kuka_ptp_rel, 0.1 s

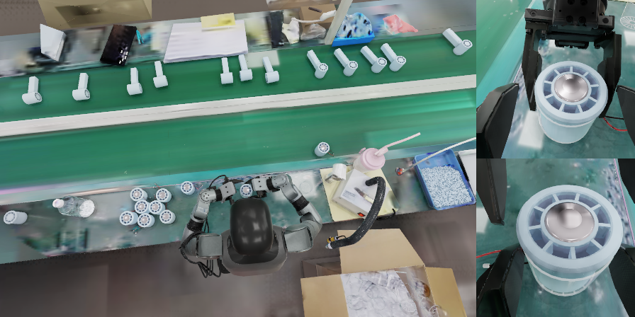R joints -30 -32 22 -13 6 21 73, 207 -6 52, -10 85 -52, 99 10 -3, 56. L joints -14 33 -9 -36 -15 38 -60, 206 11 88, 16 -92 -35, -98 -18 2, 71. Camera 25 45 1111, 30 -2 -95, -8 -100 0

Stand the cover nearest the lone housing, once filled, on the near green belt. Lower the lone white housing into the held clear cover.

R: PTP_REL {A1 -1.79, A2 0.65, A3 -0.84, A4 2.61, A5 0.01, A6 0.44, A7 -0.68}
R: GRIP(42.8)
L: PTP_REL {A1 1.87, A2 0.24, A3 5.08, A4 -4.57, A5 -2.49, A6 4.39, A7 0.46}
L: GRIP(71.9)
